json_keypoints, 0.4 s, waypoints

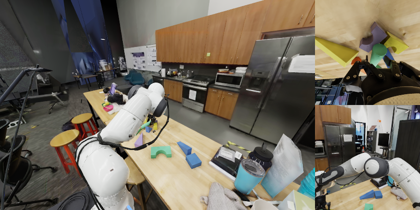R 617 239 45, -37 26 -89, -57 -82 0, 63. Camera -103 -315 688, 77 47 -44, 50 -86 -5
{"arm": {"points": [661.5, 207.6, 152.2, 641.1, 272.6, 45.1, 593.9, 204.5, 44.8]}}

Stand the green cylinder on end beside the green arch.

{"arm": {"points": [661.0, 209.2, 149.3, 642.0, 273.3, 41.3, 594.8, 205.2, 41.0]}}
